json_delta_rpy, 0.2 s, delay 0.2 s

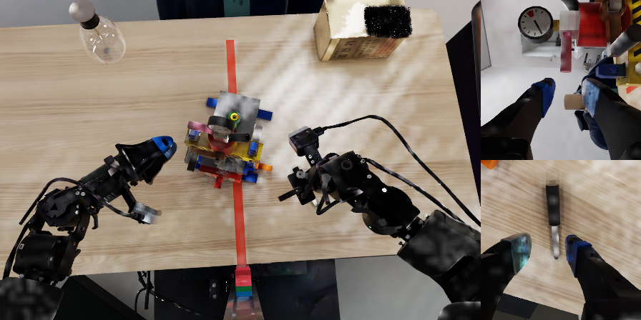R 259 -151 61, 13 4 -99, 40 -92 1, 30. L 309 104 208, 51 -86 1, 2 -1 -100, 26. Camera 154 1 750, 22 -2 -98, -5 -100 1

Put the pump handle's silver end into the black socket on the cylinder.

{"right": {"position": {"x": 1.2, "y": -0.3, "z": -17.6}, "rotation": {"roll": 0.4, "pitch": 1.0, "yaw": 1.6}}}
